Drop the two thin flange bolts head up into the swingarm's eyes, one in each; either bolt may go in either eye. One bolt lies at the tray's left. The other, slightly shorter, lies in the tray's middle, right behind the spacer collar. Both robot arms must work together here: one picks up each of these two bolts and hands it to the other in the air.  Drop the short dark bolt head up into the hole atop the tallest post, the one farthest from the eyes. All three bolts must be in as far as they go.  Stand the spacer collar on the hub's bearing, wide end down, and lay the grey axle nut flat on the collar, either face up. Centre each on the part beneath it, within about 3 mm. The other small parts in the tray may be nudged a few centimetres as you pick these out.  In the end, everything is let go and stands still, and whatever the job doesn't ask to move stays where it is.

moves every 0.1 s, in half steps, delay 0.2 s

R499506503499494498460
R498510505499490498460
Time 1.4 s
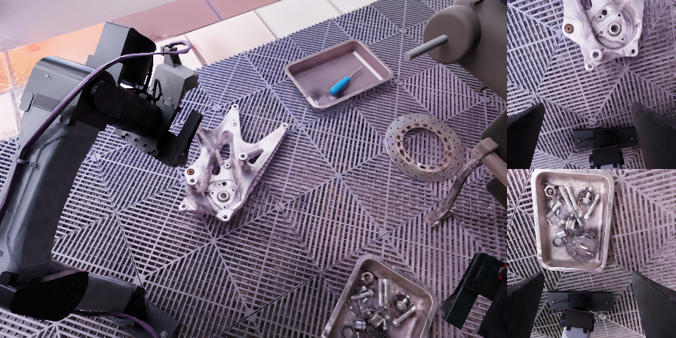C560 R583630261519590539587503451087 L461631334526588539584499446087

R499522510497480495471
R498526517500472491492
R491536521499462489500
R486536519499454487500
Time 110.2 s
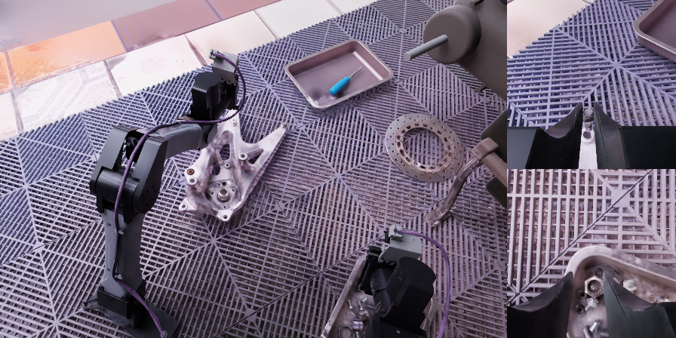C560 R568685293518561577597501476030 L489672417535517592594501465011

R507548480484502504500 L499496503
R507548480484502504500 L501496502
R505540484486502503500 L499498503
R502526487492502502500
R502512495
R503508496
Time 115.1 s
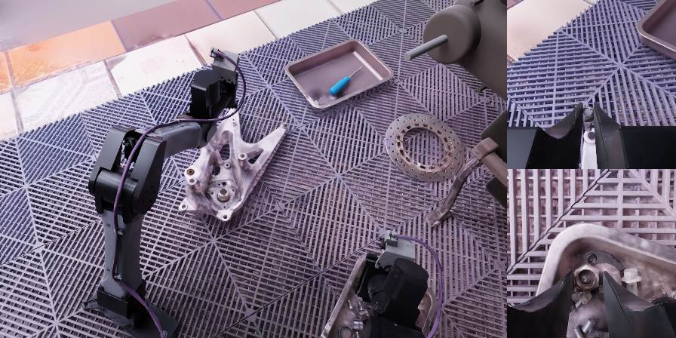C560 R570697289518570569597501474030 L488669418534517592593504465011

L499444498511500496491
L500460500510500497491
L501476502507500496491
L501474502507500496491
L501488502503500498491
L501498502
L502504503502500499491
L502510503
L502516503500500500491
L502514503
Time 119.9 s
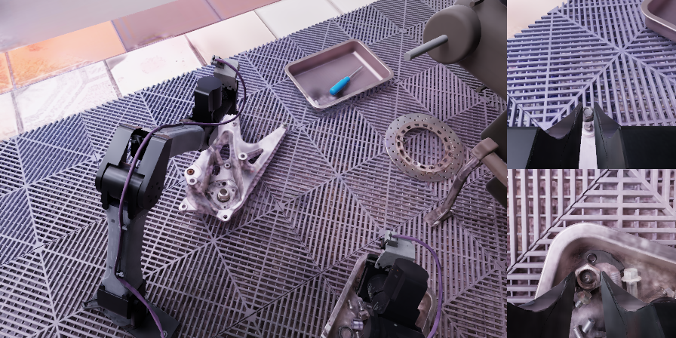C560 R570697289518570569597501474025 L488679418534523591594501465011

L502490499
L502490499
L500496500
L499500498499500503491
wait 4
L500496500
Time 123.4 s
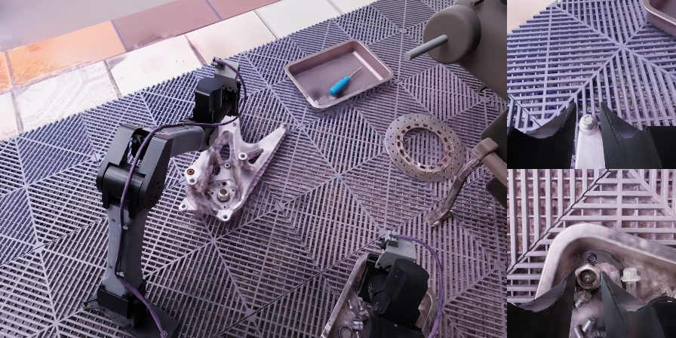C560 R570695290519569570596500474025 L488681418533524591594501465023

R458392585522478495490 L480362504521496493500
R446406596514472497490 L464356509522494495500
R448422591511474499490 L450366514520492496500
R447442578506474499490 L444390515514490497500
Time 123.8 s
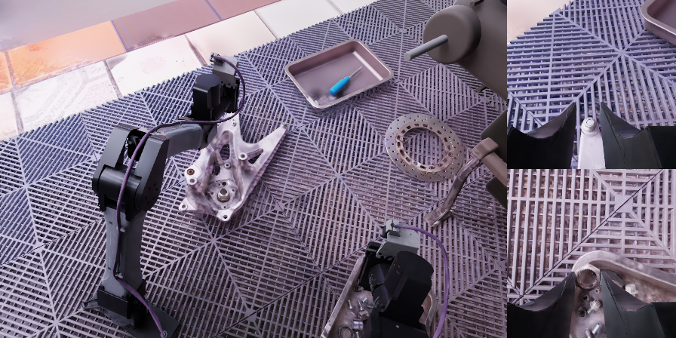C560 R567681297517560578598499479025 L487675418533522592594501466023

R457458558506478499490 L459414509512494498500
R452456558507478501490 L460416506511494499500
R444454561504476500490 L456410504511494499500
R434448571504472500490 L447398507513492499500
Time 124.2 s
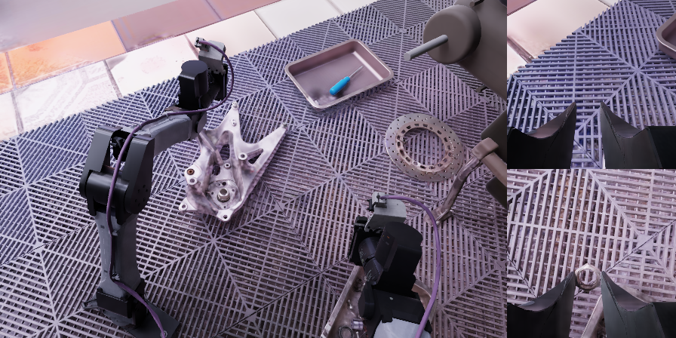C560 R560675307509559580599500489025 L479667421528520594596501471023

R447454557507476501490 L457398505515494498500
R443458554507476501490 L458402503513494499500
R436460554504476500490 L456410499511494499500
R423456563504472500490 L444410499511492499500
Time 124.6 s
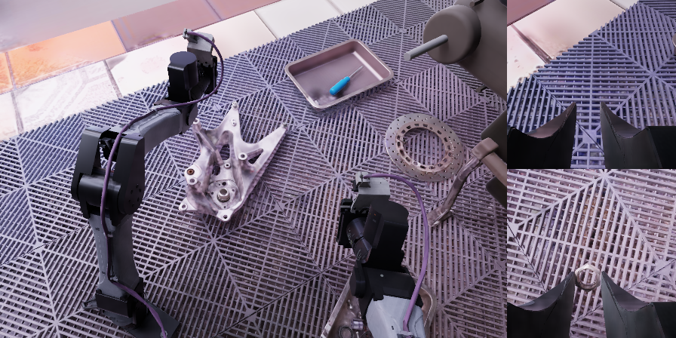C560 R552670315501559581600500499025 L472662422524521595597502475023

R439460550504476500490 L453412498513494499500
R437464547504476500490 L454414496512494500500
R429466549503476501490 L451420490507494501500
R414464555504472503490 L440422490505492502500
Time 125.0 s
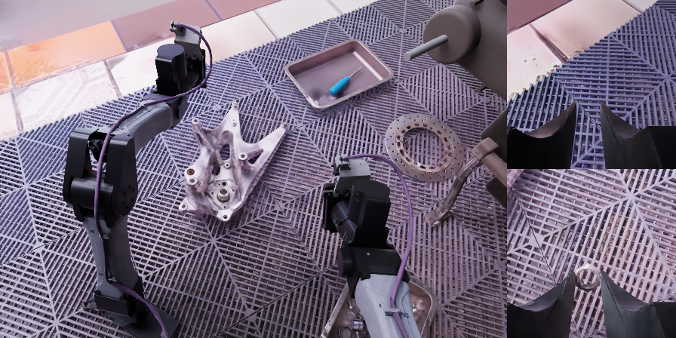C560 R543667323493559580600501508025 L464658423519522596598502480023

R432466542505476502490 L450422493509494500500
R432470538505476502490 L453420490510496501500
R426470539503476501490 L453424485507496501500
R408470544503472501490 L443424484507494501500
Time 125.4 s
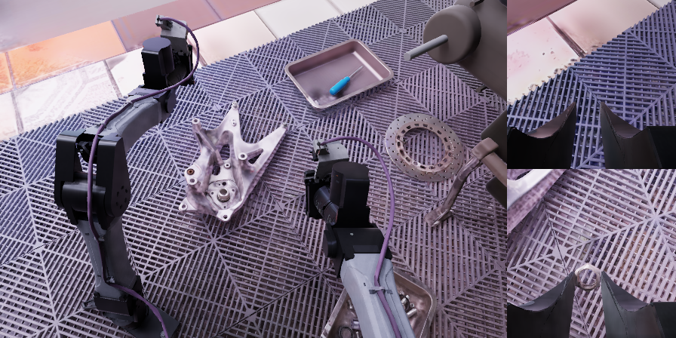C560 R533665329485560579598502518025 L455656423514526596599503485023

R424474536503476501490 L454422487510494501500
R425476530504476503490 L455424484510494501500
R421478530503476501490 L455426481507494501500
R404478533503472501490 L443426479505492502500
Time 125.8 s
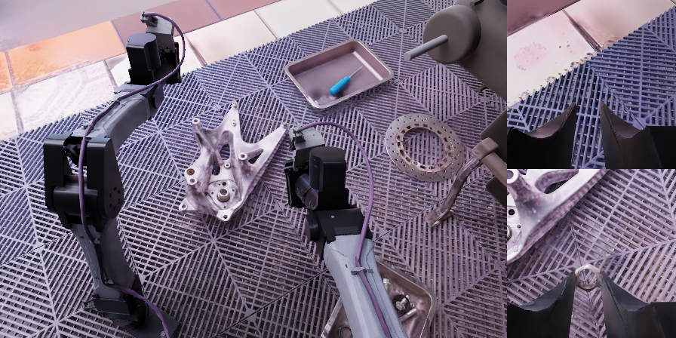C560 R522663334477561576596502528025 L446655421509530595599504489023

R421480526504476503490 L452426483507494501500
R420482521504476503490 L453424481508494502500
R419484520501476502490 L453428478507494501500
R402486522501472502490 L446428473505494502500
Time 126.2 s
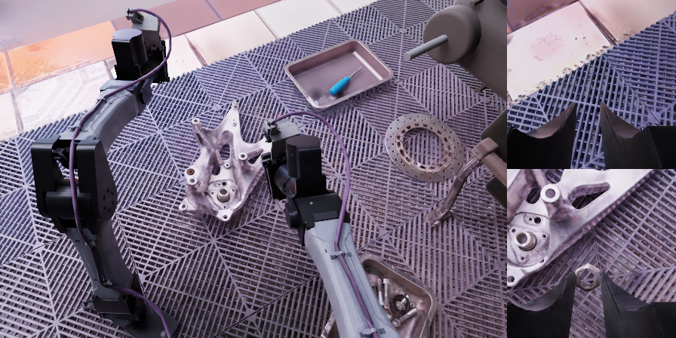C560 R511663337469561573593503537025 L438653419504534594600504494023

R417488516503476501490 L456428479507496501500
R419492511501476502490 L458428478510496501500
R416496510501476502490 L458430473508496502500
R401498511501474502490 L449434466504494503500
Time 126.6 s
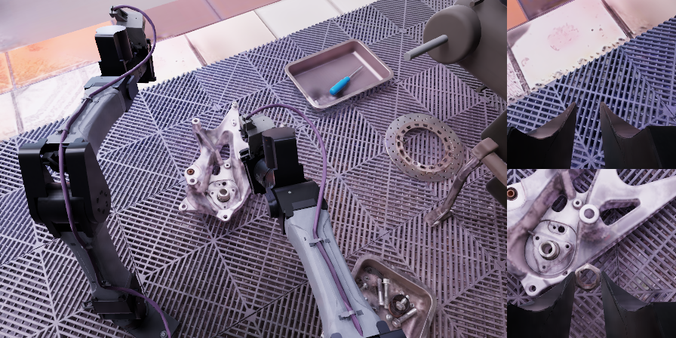C560 R499663340462563568589504545025 L429652417499538593600505499023

R419498506501478502490 L459434472505494502500
R426514502498478501490 L458432473507494501500
R431524504496480500490 L455432468505494502500
R441522505496482500490 L461434471507494501500
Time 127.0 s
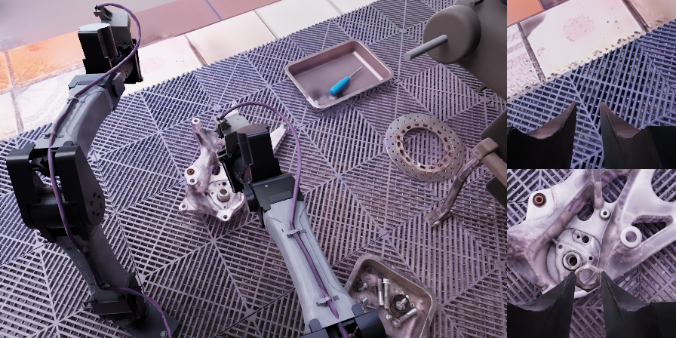C560 R488666340457564563585505553025 L421651413495542591600505503023

R455534502493486499490 L464432472510496501500
R471538502493490499490 L470436471508496502500
R482532505496492500490 L473450472505496502500
R483528503496492500490 L477462476503498501500
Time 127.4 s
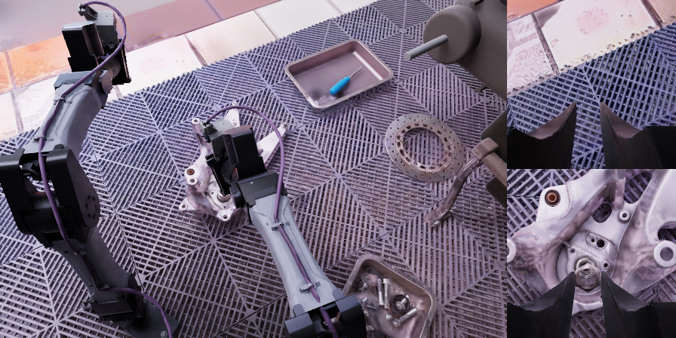C560 R481673340455568558582506557025 L414649409491545589600505508023

R483512503498492501490 L488480479500500500500
R483502503501492502490 L495488482500500500500
R483496503502492503490 L499494487500502500500
R483494503502492503490 L501502486
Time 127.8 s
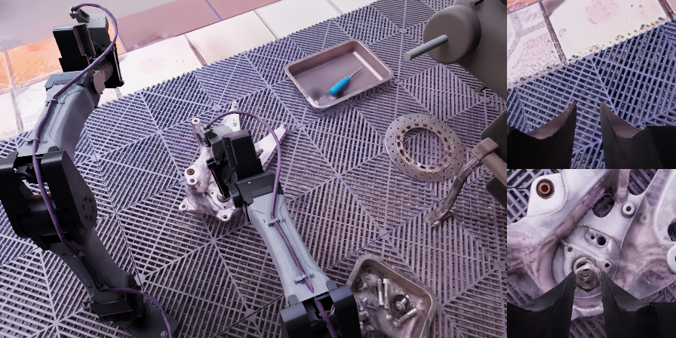C560 R481678341455571555582507557025 L410650407489548587599505510023

R483494503502492503490 L500508484497502499500
R483494503504492503490 L500514484
R484496504504492503490 L500514484495502498500
R484496504501492502490 L502520483495502498500
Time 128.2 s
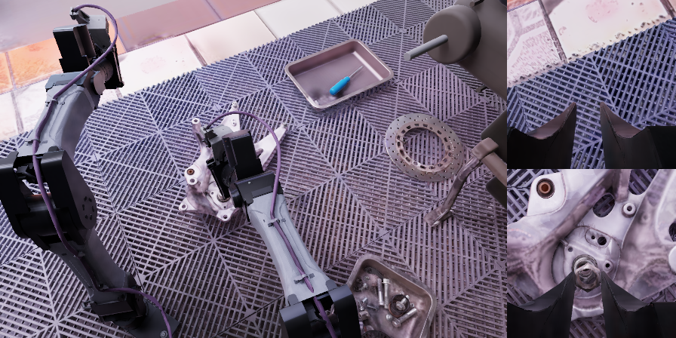C560 R481678340455571555582508557025 L410651406489549586599505510023

R485498502501492502490 L501520486
R483496503501492502490 L501522486495502498500
R483494503504492503490 L500514488
R483494503504492503490 L500510488
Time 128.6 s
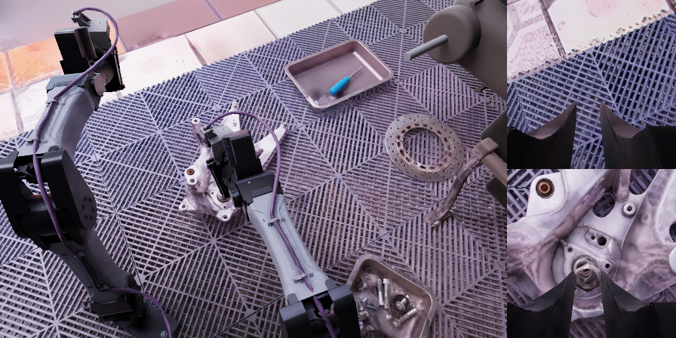C560 R481679341455571555582508557025 L410653405489551585599505510023

R485494502502492503490 L500510488
R485494502501492502490 L500510488
R485494502501492502490 L501510490
R486494503504492503490 L501510490
R484492504504492503490 L501508490
R484494504504492503490 L501508490
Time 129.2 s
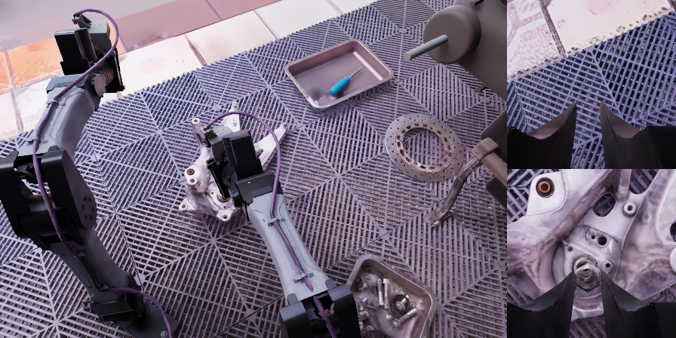C560 R481679340455571555582508557025 L410654405489551585599505510023

R483494503504492503490 L501506490
R485494502502492503490 L501504493
R485494502502492503490 L501502493
R485494502502492503490 L501504493
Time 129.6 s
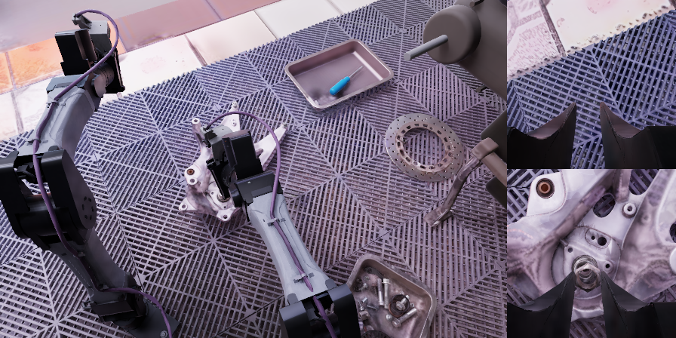C560 R481679341455571555582508557025 L410654405489552585599505510023

R486494503503494501490 L501504493
R486494503503494501490 L501502493
R486494503503494501490 L501504493
R486494503503494501490 L501502493
R486494503503494501490 L501502493
R486494503501494502490 L501502493
R486494503502494503490 L501504493
R488496500 L501502493
R490496499 L501502493
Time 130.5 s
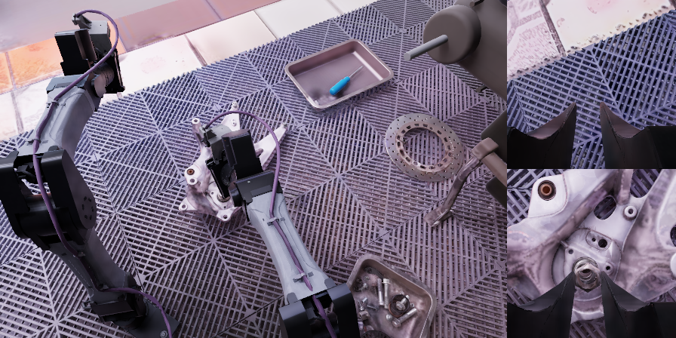C560 R481679341454570555581508558025 L410654405489552585599505510023

R491496500 L502502492
R491496500 L502502492
R493496499 L501500493
R493496499 L502498495
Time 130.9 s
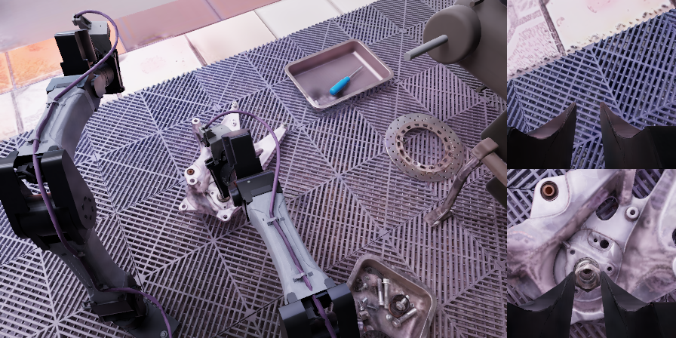C560 R480679341454570554581508559025 L410655405490552585599505509023

R493496499 L502496495
R493496499 L502498495
R493496499 L502498495
R494496501 L502498495
R494496501 L502498495
R497498502 L502496495
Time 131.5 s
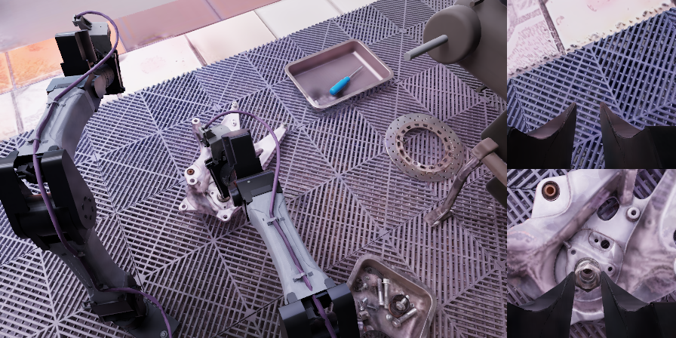C560 R480678341453570554580508559025 L410655405490552585599505509023

R497498502 L502496495
R497498502 L500494496
R497496502 L501492497
R497498502 L501490497
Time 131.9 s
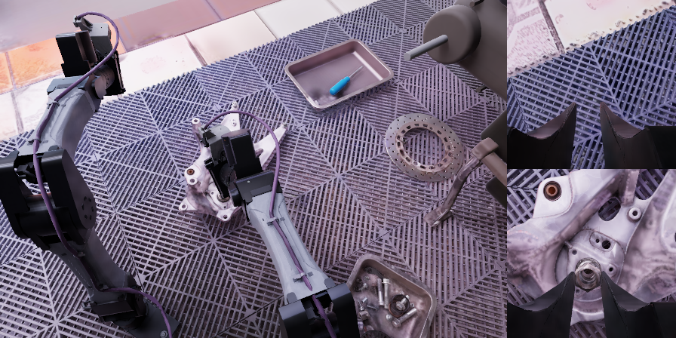C560 R480678341453570554580509560025 L410656404490553584599505509023

R497498502 L501490497
R497498502 L501490497
R497498502 L501490497
R499498503 L501490497
L501490497
L501490497
L501490497
L501490497
L499490498
L500492500
L500496500
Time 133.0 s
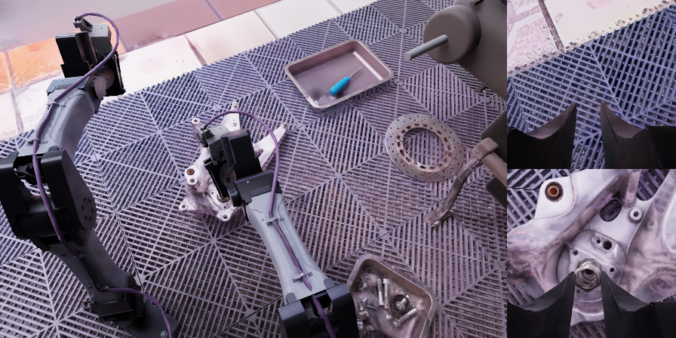C560 R479678341452570554580509560025 L410656404490553584599504509023

L500496500
hold
R502508499497500499490
R501516497
R503516496
R502520495495500498490
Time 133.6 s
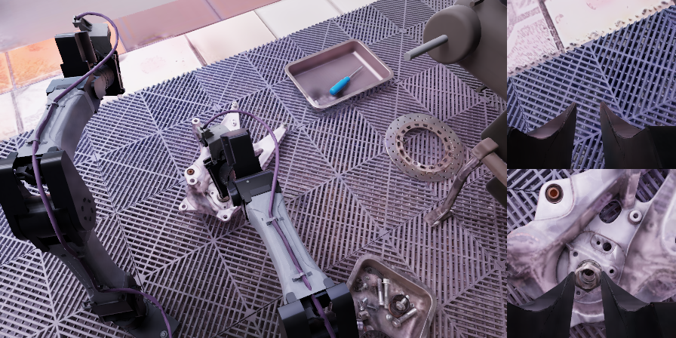C560 R479678341452569554580509560025 L410655404490552585599504509023

R504526491492500498490
R504532491491500496490
R505528488491500496490
R504522491492500498490
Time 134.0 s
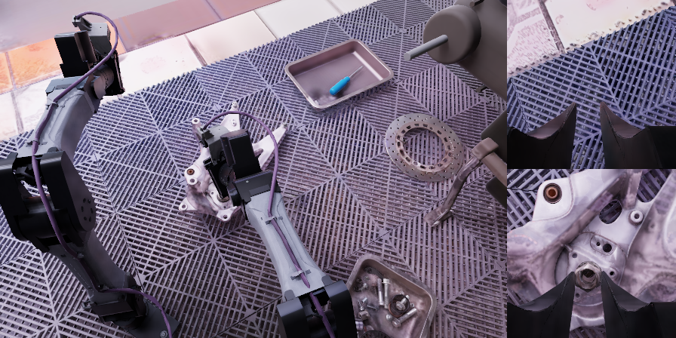C560 R479680341452570553579509560025 L410655404490552585599505509023

R503512494
R503508494
R503504494
R503502494
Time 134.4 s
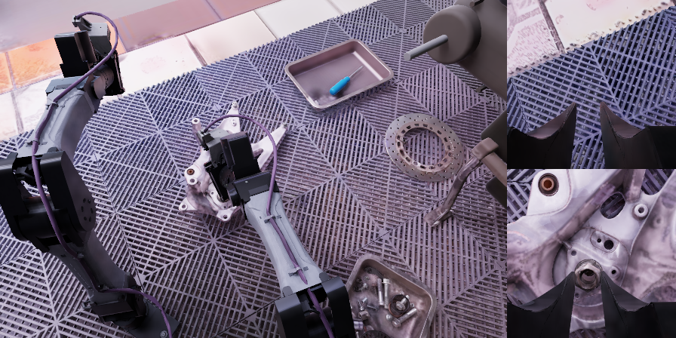C560 R479683341453572551579510560025 L410655404490552585599505509023

R503502494
R503502494
R503502496
hold
hold
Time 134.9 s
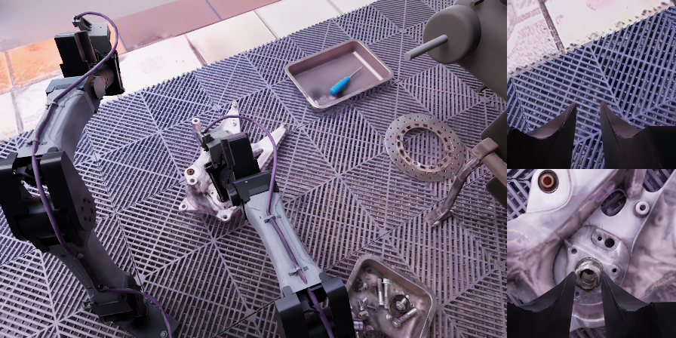C560 R479684340453572550579510560025 L410655404490552585599505509023

hold
R502502499
R503502496499498498490
R503504496
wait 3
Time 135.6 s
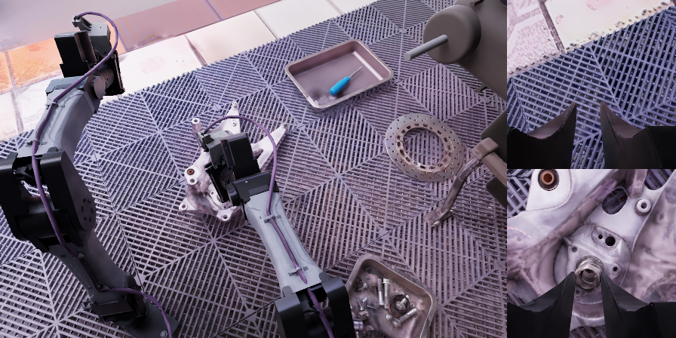C560 R479684340453573550579510560025 L410655404490552585599505509023

hold
R502502499500500500514
R502502499500500500509
R502502499500500500507
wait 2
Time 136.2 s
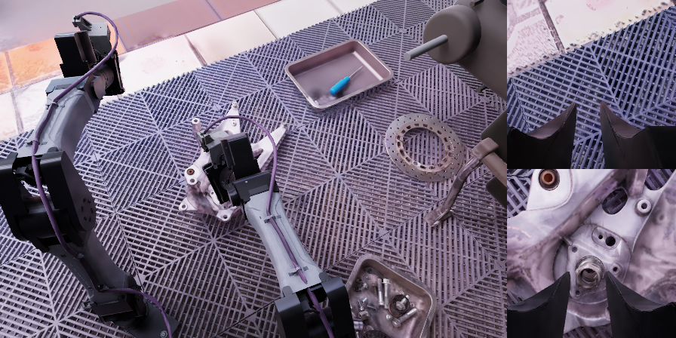C560 R479684340453573550579510561035 L410655404490552585599505509023

hold
hold
hold
hold
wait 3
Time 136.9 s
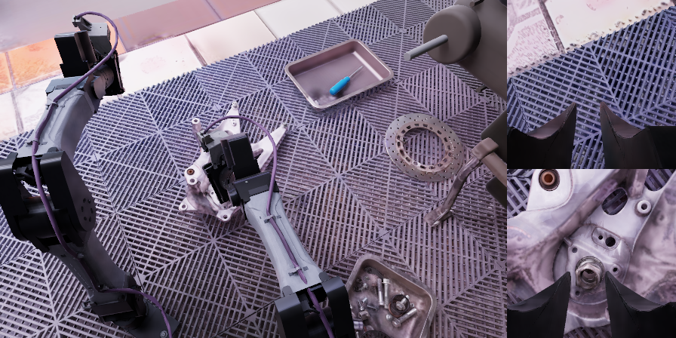C560 R479684340453573550579510561034 L410655404490552585599505509023

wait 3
R501480502503500501500
R499464503505500502500
R499430503514500504500
R499396503520500507500
R531376499521508504500
R563372495522514502500
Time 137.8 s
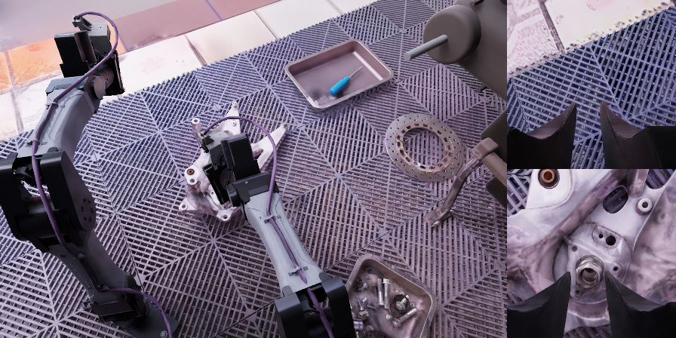C560 R479683339453573550579510561034 L410655404490552585599505509023

R587408493514520497500
R605446492507524492500
R607476491500526488500
R575488490499518489500
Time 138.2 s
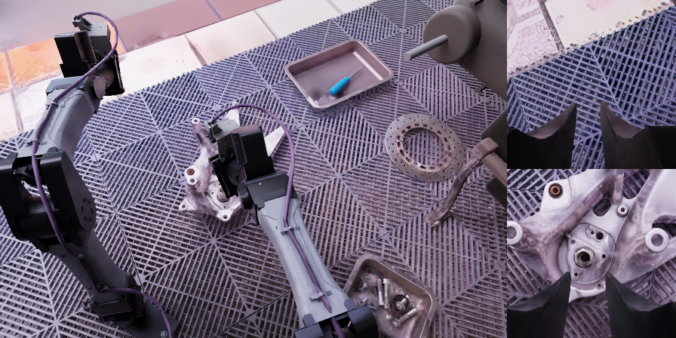C560 R486667338454567558581506558034 L410655404490552585599505509023

R573486487499518489479
R579482481501520490479
R595480477500524488489
R575474486502520492500
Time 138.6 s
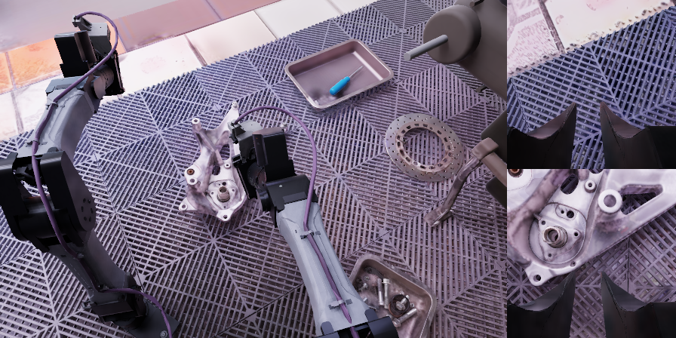C560 R498669336462571560587504550019 L410655404490552585599505509023

R574478484501518490500
R577486473499520489500
R592492467498522488500
R574486477499518489500
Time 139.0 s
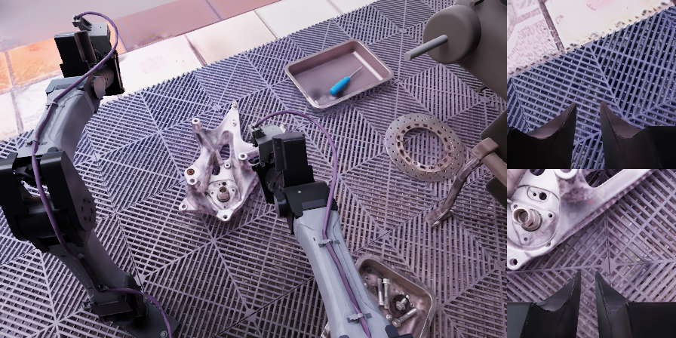C560 R509669333471573562591501542014 L410655404490552585599505509023

R572486474499518489500
R574492468498520488500
R587496459497522486500
R569490471499518489500
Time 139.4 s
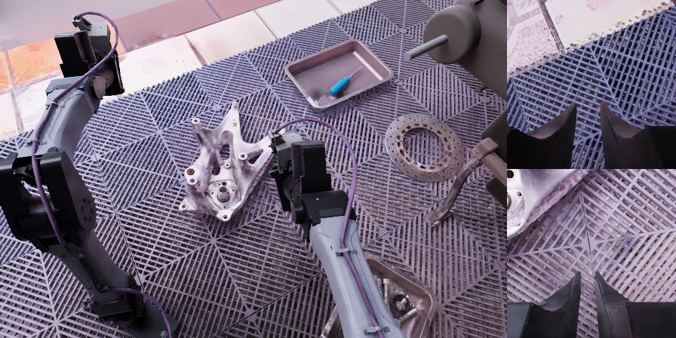C560 R520670329479576561594498534014 L410655404490552585599505509023

R569492468498518488500
R572496460496520489500
R585502451494522485500
R566494466498518488500
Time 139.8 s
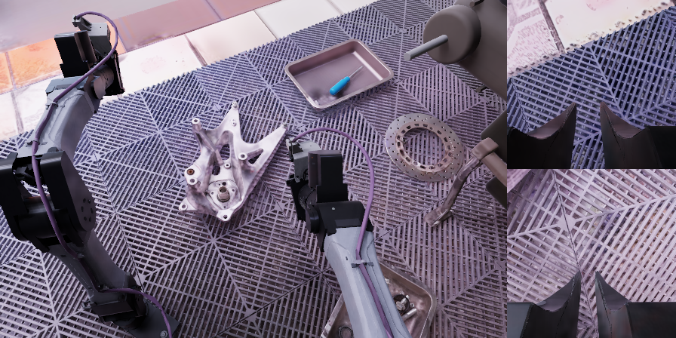C560 R530672323488579560596495526014 L410655404490552585599505509023

R564496462496518489500
R566500454493518488500
R579506445492522486500
R561498462495518487500
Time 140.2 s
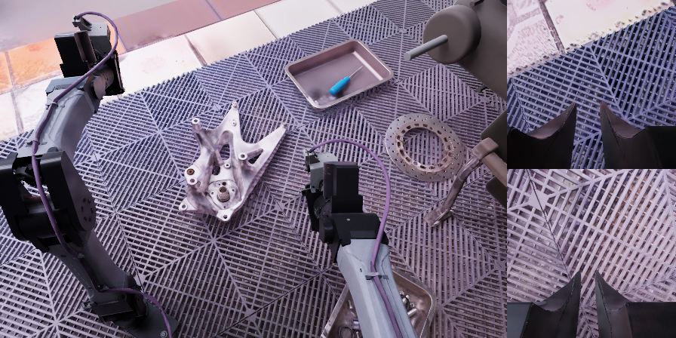C560 R539674317496582558598491519014 L410655404490552585599505509023

R559500458495518487500
R561506450492518486500
R573512439491522484500
R558502456493516488500
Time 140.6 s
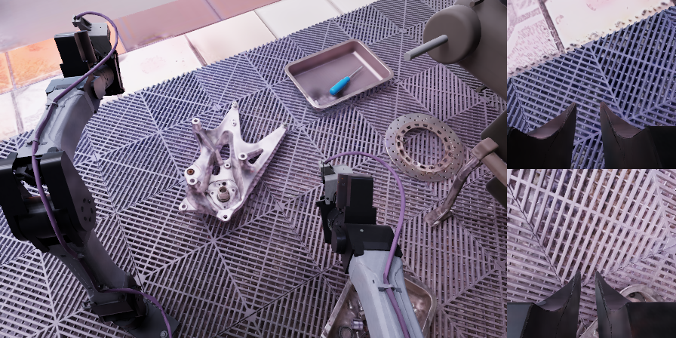C560 R548677310505584554599487511014 L410655404490552585599505509023

R554504454492516486500
R558510447490516485500
R566518434486520483500
R553508452490516485500
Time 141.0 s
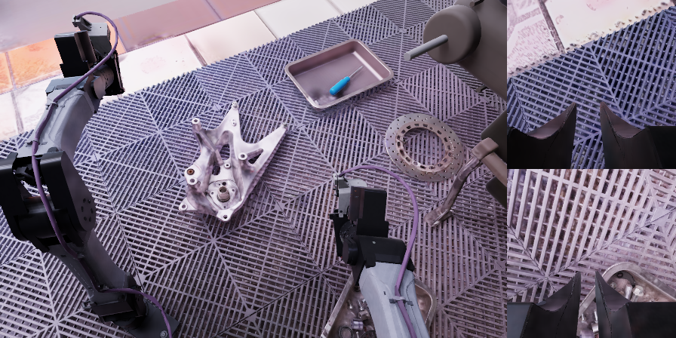C560 R556681303513587548598483504014 L410655404490552585599505509023

R546510456490512485500
R544512460490510485500
R545516457487512484500
R539510467490510487500
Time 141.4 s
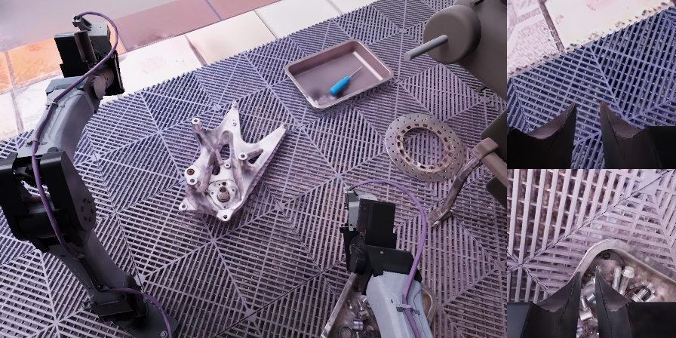C560 R562685295520589541598478500014 L410655404490552585599505509023

R533510477490508487500
R529514482489506488500
R527516487489504488500
R524522486488504491500
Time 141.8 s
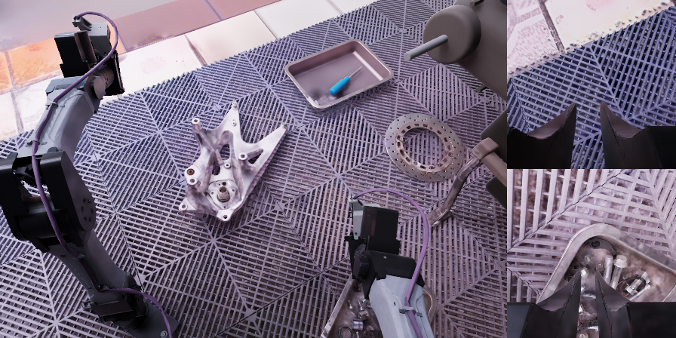C560 R566688291525590536597474498014 L410655404490552585599505509023

R521520488489504492500
R521520488489504492500
R519522489489504492500
R521522488489504492500
